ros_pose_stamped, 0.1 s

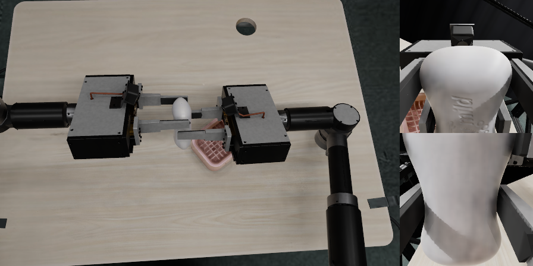R 527 -111 142, -4 100 6, 90 6 -44, 40. L 541 -107 171, 0 -100 0, -89 0 45, 51. Camera 343 -105 679, 30 -6 -95, -5 -100 5
right_pose: {position: {x: 0.5271, y: -0.1113, z: 0.1417}, orientation: {x: -0.575, y: -0.374, z: -0.373, w: 0.624}}
right_gripper: {position: 0.0404}
left_pose: {position: {x: 0.5405, y: -0.1067, z: 0.1706}, orientation: {x: 0.603, y: -0.370, z: 0.368, w: 0.603}}
left_gripper: {position: 0.0509}

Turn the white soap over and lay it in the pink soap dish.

right_gripper: {position: 0.0321}
left_gripper: {position: 0.0467}
